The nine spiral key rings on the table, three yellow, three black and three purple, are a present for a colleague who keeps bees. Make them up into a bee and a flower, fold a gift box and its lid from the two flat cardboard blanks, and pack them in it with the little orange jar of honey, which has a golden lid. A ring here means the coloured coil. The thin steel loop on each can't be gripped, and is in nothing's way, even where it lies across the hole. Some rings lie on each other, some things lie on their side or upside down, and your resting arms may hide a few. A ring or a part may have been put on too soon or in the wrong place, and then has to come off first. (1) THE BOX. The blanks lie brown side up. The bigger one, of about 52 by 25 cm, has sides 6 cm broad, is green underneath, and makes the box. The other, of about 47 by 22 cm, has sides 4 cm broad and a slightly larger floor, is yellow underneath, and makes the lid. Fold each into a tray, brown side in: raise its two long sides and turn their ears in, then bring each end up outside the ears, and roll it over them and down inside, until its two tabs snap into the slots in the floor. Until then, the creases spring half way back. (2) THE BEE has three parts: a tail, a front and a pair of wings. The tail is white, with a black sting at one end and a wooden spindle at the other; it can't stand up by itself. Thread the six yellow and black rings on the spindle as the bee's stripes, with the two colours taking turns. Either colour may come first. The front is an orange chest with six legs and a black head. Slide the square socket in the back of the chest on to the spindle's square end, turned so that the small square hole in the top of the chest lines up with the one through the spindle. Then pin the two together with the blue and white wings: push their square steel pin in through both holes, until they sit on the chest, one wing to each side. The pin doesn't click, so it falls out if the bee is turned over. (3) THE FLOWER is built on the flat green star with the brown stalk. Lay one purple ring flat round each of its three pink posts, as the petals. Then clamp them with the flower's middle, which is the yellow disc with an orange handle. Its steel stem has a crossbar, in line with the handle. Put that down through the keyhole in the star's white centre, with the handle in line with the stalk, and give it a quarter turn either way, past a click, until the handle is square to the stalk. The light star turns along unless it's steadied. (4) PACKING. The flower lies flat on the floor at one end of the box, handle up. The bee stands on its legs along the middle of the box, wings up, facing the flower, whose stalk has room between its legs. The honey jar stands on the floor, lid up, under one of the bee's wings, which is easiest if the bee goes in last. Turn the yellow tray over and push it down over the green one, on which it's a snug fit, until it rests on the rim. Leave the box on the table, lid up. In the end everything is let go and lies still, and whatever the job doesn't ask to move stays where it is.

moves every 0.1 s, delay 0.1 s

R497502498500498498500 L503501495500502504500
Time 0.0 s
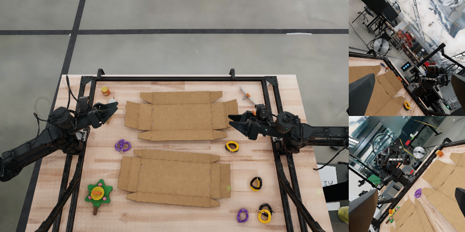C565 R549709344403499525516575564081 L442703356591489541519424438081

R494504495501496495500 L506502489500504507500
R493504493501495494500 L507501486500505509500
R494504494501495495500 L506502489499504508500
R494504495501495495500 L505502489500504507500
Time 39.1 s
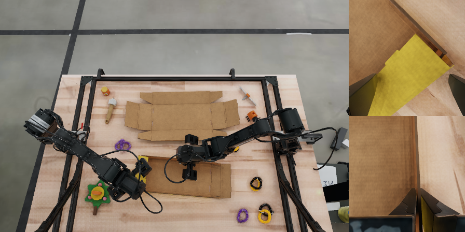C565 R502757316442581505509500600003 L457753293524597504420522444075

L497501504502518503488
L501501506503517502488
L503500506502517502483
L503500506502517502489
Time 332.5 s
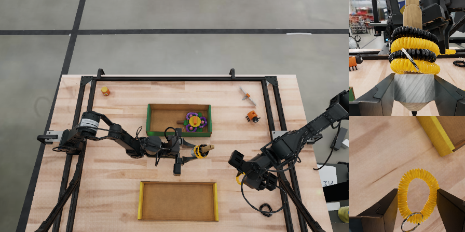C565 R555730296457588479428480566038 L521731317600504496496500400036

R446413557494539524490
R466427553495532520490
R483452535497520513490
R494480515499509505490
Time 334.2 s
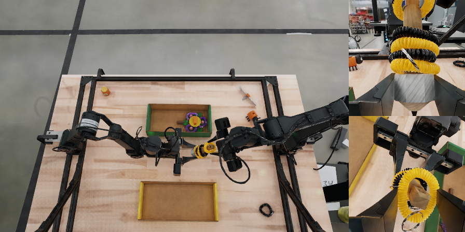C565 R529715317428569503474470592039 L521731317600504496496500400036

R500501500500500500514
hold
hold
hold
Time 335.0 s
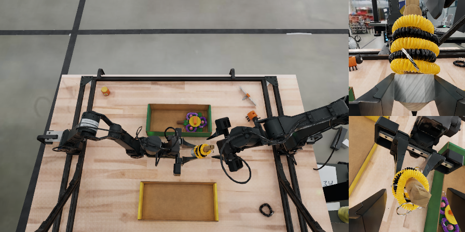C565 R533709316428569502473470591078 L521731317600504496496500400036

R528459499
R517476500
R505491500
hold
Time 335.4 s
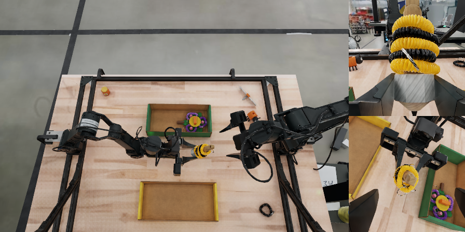C565 R540699316428569503474469591080 L521731317600504496496500400036

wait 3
R500503494499498499500
R501514479497495495500
R505530459496492488500
R513543441494488482500
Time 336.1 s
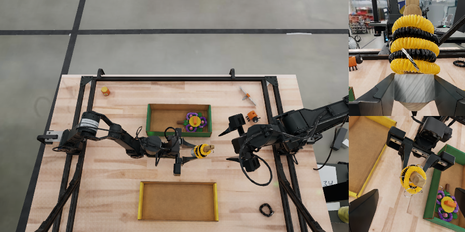C565 R540704308433574497467474591080 L521731317600504496496500400036

R524552430495486478500
R538558425497486474500
R553562428501486472500
R564560437505488473500
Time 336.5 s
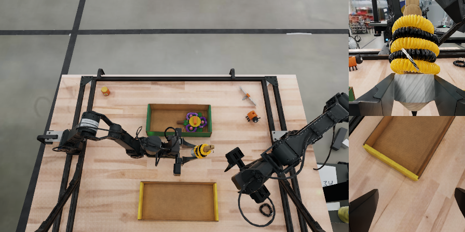C565 R555726280464592484444492583080 L521731317600504496496500400036

R571557450508489475500
R570550466511491479500
R563541479511493483500
R549530489510495488500
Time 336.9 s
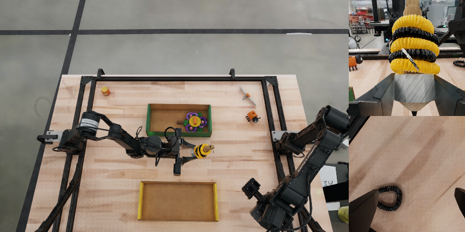C565 R582746265494600494432500574080 L521731317600504496496500400036

R531519496507498493500
R512507499503499497500
R502501501
hold
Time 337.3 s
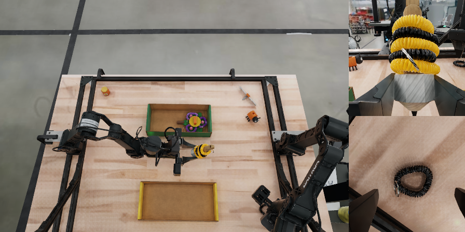C565 R589750264500600500431500573080 L521731317600504496496500400036

hold
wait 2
R501506499
R501511499
R501515500
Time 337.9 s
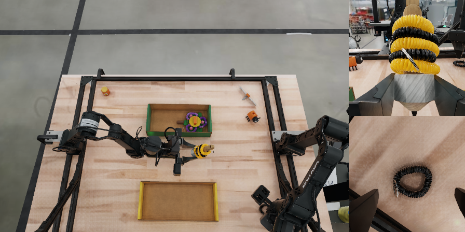C565 R590752264500600500431500572080 L521731317600504496496500400036

R501515500
R501514500
R501513500
R500513500
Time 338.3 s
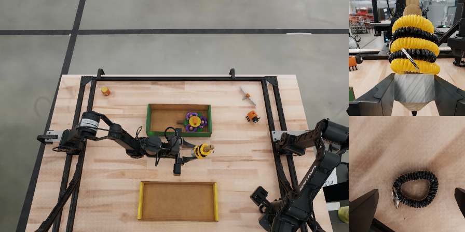C565 R590758263500600500431500572080 L521731317600504496496500400036

R500514501
R500508501501500500460
R500503501501500500460
R500501500501500500460
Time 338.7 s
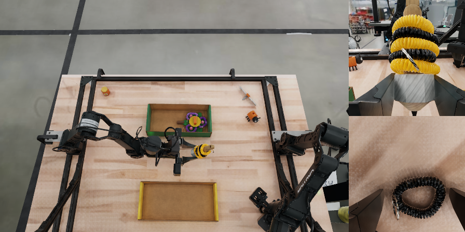C565 R590761263500600500431500572052 L521731317600504496496500400036

R500501500500500500460
R500500501500500500460
R500501501500500500460
R500495501
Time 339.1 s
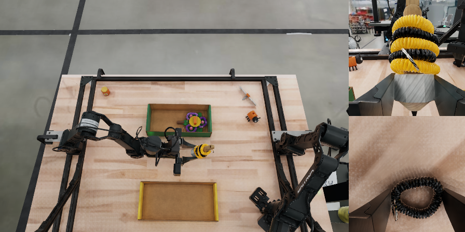C565 R590761263500600500431500572052 L521731317600504496496500400036

R500488501
R499482499
R500480499
R500487499
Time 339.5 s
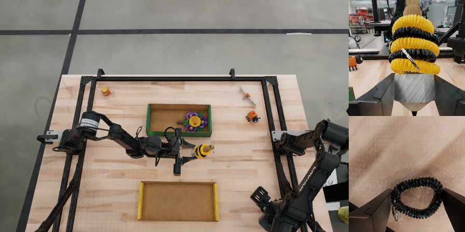C565 R590755264501600500431500572052 L521731317600504496496500400036

R500495499
hold
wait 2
R495497500499502501490
R484491501497505503490
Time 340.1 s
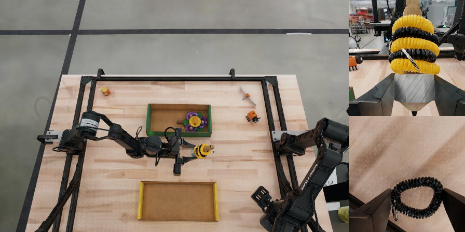C565 R590754263500600500431500573052 L521731317600504496496500400036

R469481503495508505490
R455472508492512507490
R443463516491516510490
R437457528491519513490
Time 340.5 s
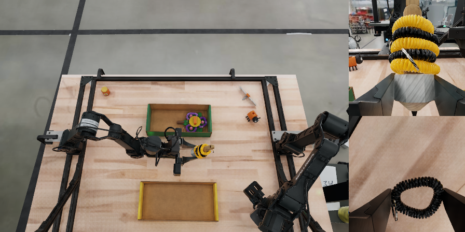C565 R573744266490599491444502583052 L521731317600504496496500400036

R435451539491521515490
R438447550492522516490
R445445560494522517490
R455445566495522517490
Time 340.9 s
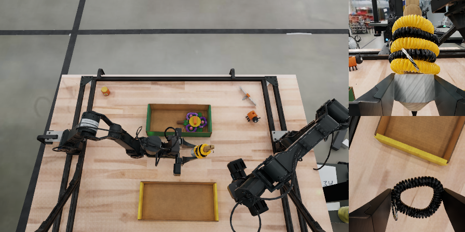C565 R548723285466593487471503596052 L521731317600504496496500400036

R466449568497521516490
R477454564499520514490
R487461555500517512490
R494471542501512509490
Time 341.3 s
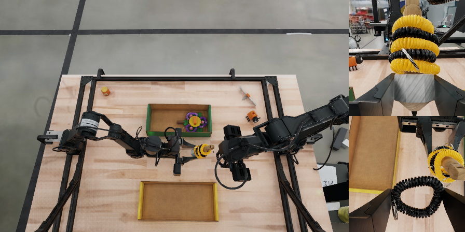C565 R537705310445584497498503600052 L521731317600504496496500400036

R498483525501507506490
R500494510500503502490
R501499502
hold
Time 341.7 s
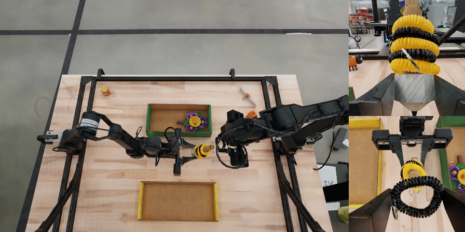C565 R537700316441581501504502600052 L521731317600504496496500400036

hold
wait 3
R492513500501500496490
R485526500501500493490
R486525500501500493490
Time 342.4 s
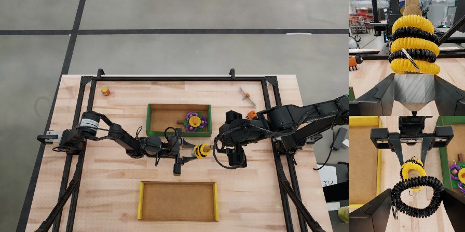C565 R534705316445584502505501600052 L521731317600504496496500400036

R489518500
R489517501
R488518501
R489518501
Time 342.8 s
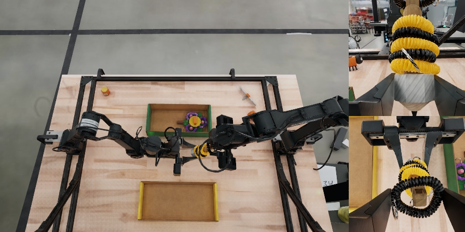C565 R529713316448585502504501600052 L521731317600504496496500400036

R493511500
R497505500500500500516
R500500500500500501516
R500501500500500500514
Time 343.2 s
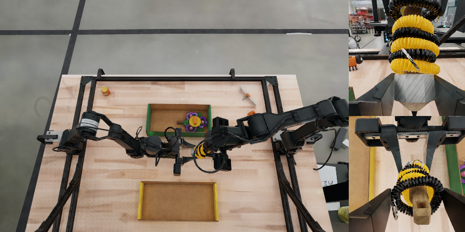C565 R528715316447585502504501600065 L521731317600504496496500400036

hold
hold
hold
hold
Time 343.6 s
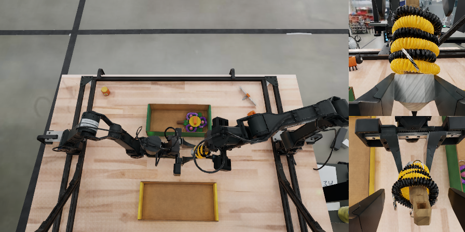C565 R527715316447585502504501600066 L521731317600504496496500400036

R509487500500500500514
R517475500500500500514
R512480500500500500509
R504493500
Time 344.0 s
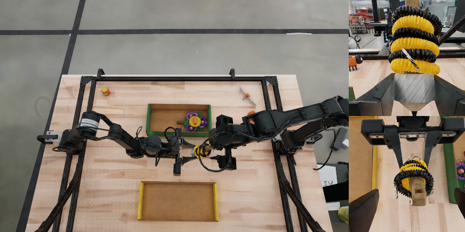C565 R532709316448585501504501600080 L521731317600504496496500400036

hold
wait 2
R505490500
R517472499
R521467500
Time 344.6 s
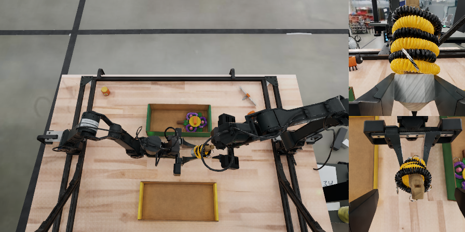C565 R534705316448585502504501600080 L521731317600504496496500400036

R513480500
R503495500
hold
hold
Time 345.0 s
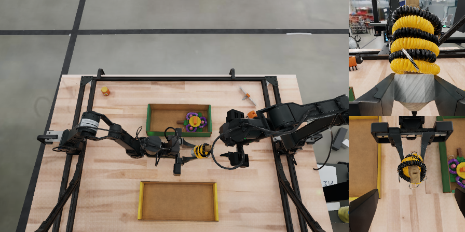C565 R538699316448585501504501600080 L521731317600504496496500400036

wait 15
R501502504500501500500
R505506515500505500500
R511512530500511500500
R519519542500516500500
R526526551500520499500
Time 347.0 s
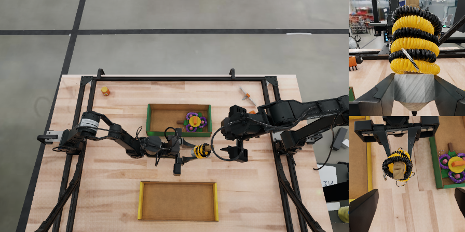C565 R541704326448585508517501599080 L521731317600504496496500400036

R534532556500523499500
R542536556500525499500
R549541553500527499500
R553544546500528499500
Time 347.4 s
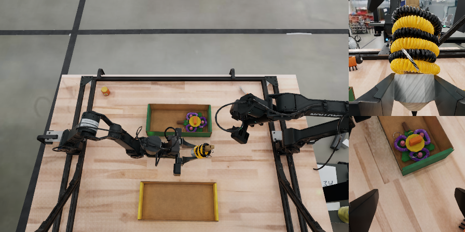C565 R557717348455586525549500587080 L521731317600504496496500400036

R555546538500527499500
R554546530499526500500
R550545523499525500500
R544541515500522500500
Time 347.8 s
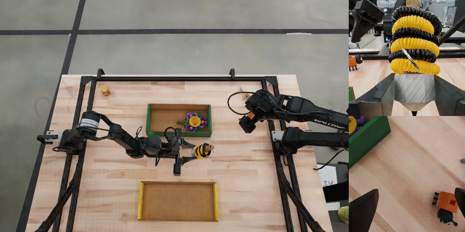C565 R578736361468586539577500563080 L521731317600504496496500400036

R537534509500518499500
R528526506500513499500
R516515503500508500500
R506506501500503500500
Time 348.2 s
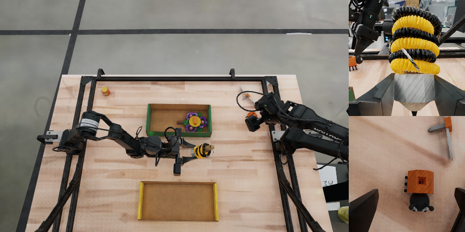C565 R590746364476586545588500547080 L521731317600504496496500400036

hold
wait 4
L500501500
L499502499500500503490
L498503499500500505490
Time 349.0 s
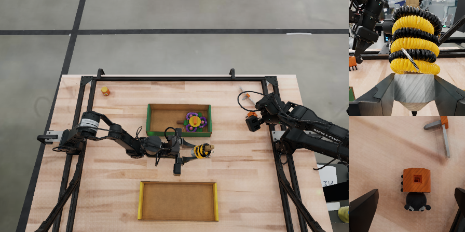C565 R590746364476586545588500547080 L521731317600505496496500400036

L495505499500501508490
L493507499500501510490
L490508498500500512490
L487509498500500514490
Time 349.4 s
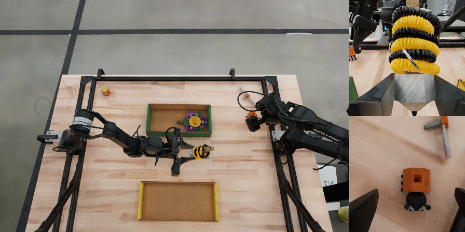C565 R590746364477586545588500547080 L518734316598518495495500400036

L483510498500500516490
L479511500501500516490
L474512500501500517490
L471512500501500518490
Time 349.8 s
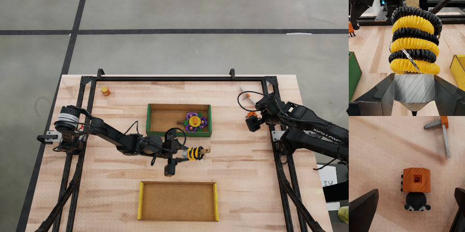C565 R590746364477586545588500547080 L510738316592540496495500400036

L468511500500500518490
L466511502500499517490
L464511502501499516490
L463510503501499516490
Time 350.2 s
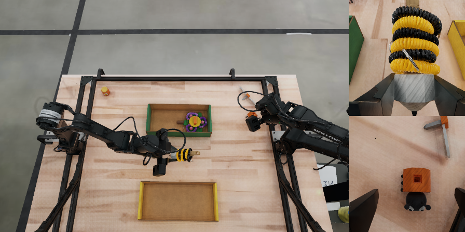C565 R590746364477586545588500547080 L496742316580561497497499400036

L464509503501500515490
L467507503501500513490
L471506503501499511490
L475505502501499509490
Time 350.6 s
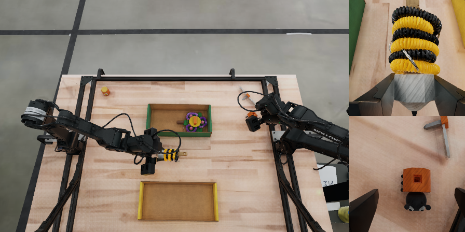C565 R590746364477586545588500547080 L483744318567574498497500400036

L481503501501500507490
L489502501500500504490
L496501501
hold
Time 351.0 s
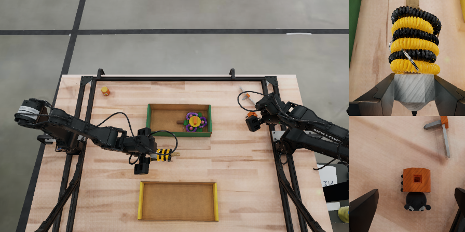C565 R590746364477586545588500547080 L477745318562579499498500400036

hold
hold
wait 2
R499505503499502500489
R498509506498504500489
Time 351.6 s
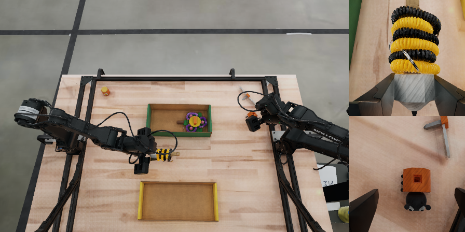C565 R590746365476586545589500546076 L477745318562579499498500400036

R498512507498505500482
R499512507498505500488
R499512506498503500493
R498511506
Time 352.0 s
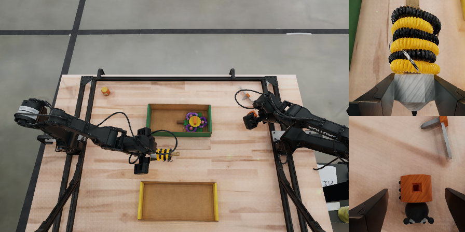C565 R589752367480588544592501540059 L477745318562579499498500400036

R497511505
R497511505
R499507503500500500460
R499502501500500500460
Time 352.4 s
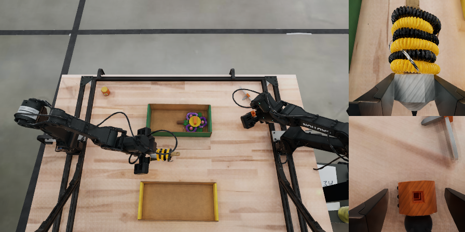C565 R588755369480588544592501540047 L477745318562579499498500400036

R500500500500500500460
R500500500500500500465
R500500500500499500465
R500500500500500500465
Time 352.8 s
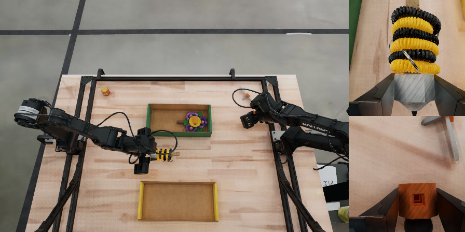C565 R588755369480588543592501540036 L477745318562579499498500400036

R500495500
R500488500
R500482500
R500480500
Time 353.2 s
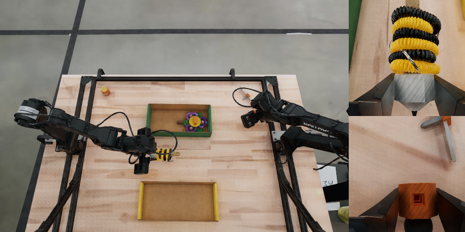C565 R588752369480588543592501540036 L477745318562579499498500400036

R500488500
R500496500
hold
hold
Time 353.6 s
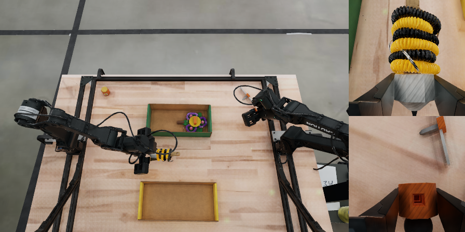C565 R588749369480588543592501540036 L477745318562579499498500400036

R497498500500498499490
R488493500500494499490
R473485500499489499490
R459480499499484499490
R446477495498479499490
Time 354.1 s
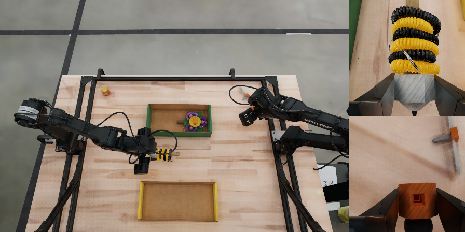C565 R579744369476589540586500552036 L477745318562579499498500400036

R435477488498475498490
R425478479498472498490
R420482468498471498490
R418488457498470497490
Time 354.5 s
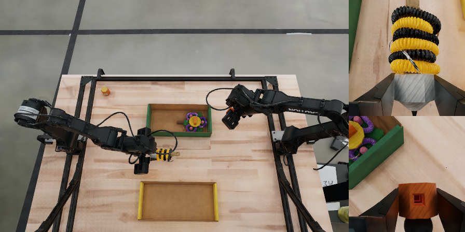C565 R551736361466590526561500579036 L477745318562579499498500400036

R420494446498470497490
R427500437499471497490
R436505433499474498490
R448508434499477498490
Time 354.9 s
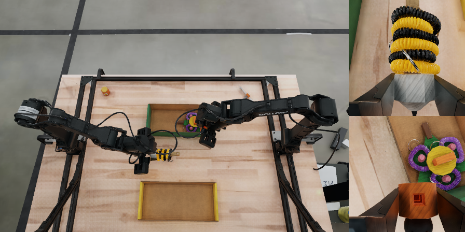C565 R521736337463592510525499597036 L477745318562579499498500400036

R461510441499481498490
R474510454500485498490
R485506472500491499490
R494502489500497499490
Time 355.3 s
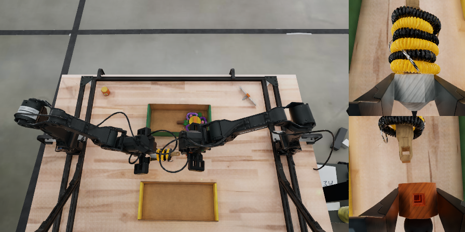C565 R510740318464593501504500600036 L477745318562579499498500400036

R499500498
hold
hold
hold
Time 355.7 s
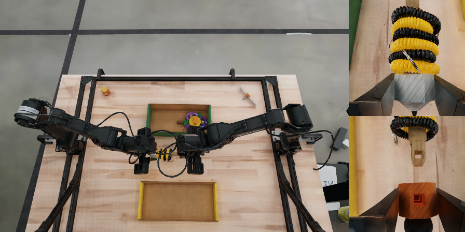C565 R510740317465594501503500600036 L477745318562579499498500400036

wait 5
R493503502500499501490
R486506503500499502490
R487505503
R491502501
R493501500
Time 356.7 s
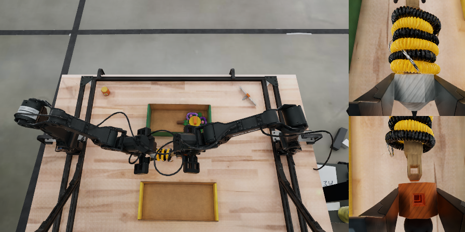C565 R505741318463593501503500600036 L477745318562579499498500400036

R493501500
R491500500
R490500500
R490501500
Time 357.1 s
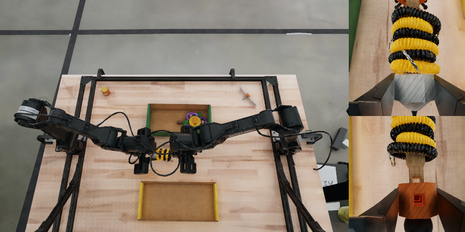C565 R502742318463593501503500600036 L477745318562579499498500400036

R492501501
R495501501
R497501500
R496501500
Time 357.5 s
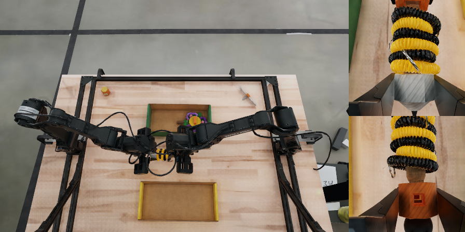C565 R499742318463593501503500600036 L477745318562579499498500400036

R495501500
R496501500
R497500500
hold
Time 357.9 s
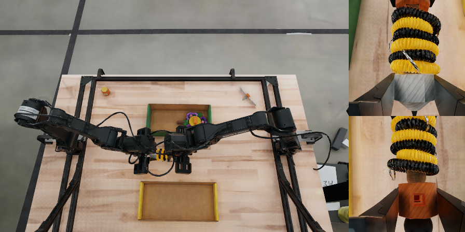C565 R498742318464593501503500600036 L477746318561579499498500400036

R500499501
R502500500
R501500500
hold
